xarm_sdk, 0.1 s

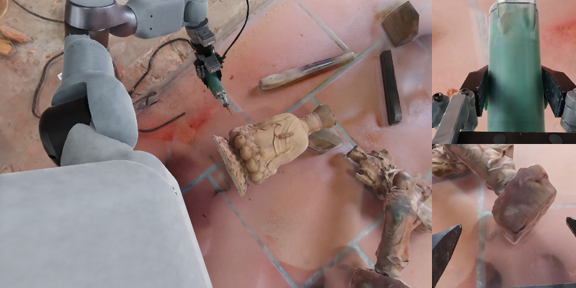R 418 -331 236, 79 21 -58, 26 -97 1, 101. L 293 496 99, 5 -47 -88, -99 -14 2, 49. Camera 127 14 1195, 9 23 -97, 94 -34 0
right.set_servo_cartesian([418.0, -330.9, 235.5, 179.3, -54.3, 15.8])
right.set_gripper_position(850)
left.set_servo_cartesian([292.9, 496.3, 98.8, 178.9, -28.4, -81.3])
left.set_gripper_position(407)

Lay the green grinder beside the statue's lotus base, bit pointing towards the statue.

left.set_servo_cartesian([309.6, 490.1, 64.8, 180.1, -28.8, -86.8])
left.set_gripper_position(51)
